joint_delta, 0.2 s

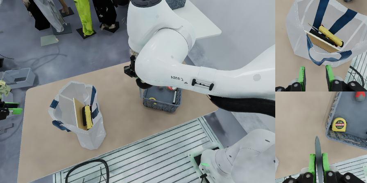R joints 26 -6 9 -107 -4 106 51, 465 -107 299, 16 -1 -99, -25 -97 -3, 9. L joints -47 -39 47 -125 -7 111 53, 467 381 339, 17 -57 -81, -85 -51 17, 33. Camera 133 20 774, 48 -17 -86, -35 -94 -1

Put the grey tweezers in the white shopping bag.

R517527523545475491519492 L500500500500500500500501
